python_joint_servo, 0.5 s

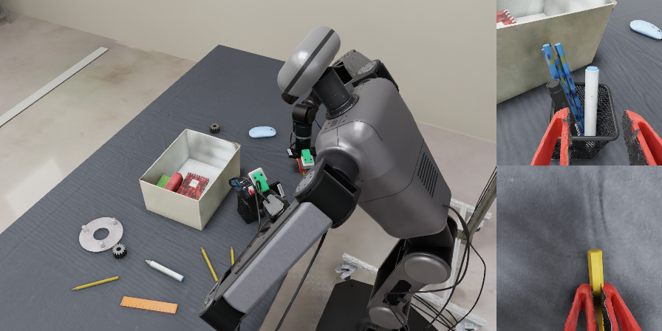R joints 0 117 -39 -34 -75 -42, 191 -260 12, -12 16 -98, 84 54 -1, 7. L joints 16 136 -16 109 79 -68, 238 55 183, 62 -64 -45, -63 -75 20, 28. Camera -111 867 1127, 31 -66 -69, -91 -42 0
right.servo_j([-0.006, 2.042, -0.674, -0.598, -1.306, -0.739])
right.gripper.move(0.007)
left.servo_j([0.275, 2.372, -0.277, 1.896, 1.384, -1.189])
left.gripper.move(0.028)

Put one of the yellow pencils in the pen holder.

right.servo_j([0.091, 2.000, -0.576, -0.536, -1.274, -0.647])
right.gripper.move(0.000)
left.servo_j([0.114, 2.246, -0.300, 1.642, 1.192, -1.018])
left.gripper.move(0.043)
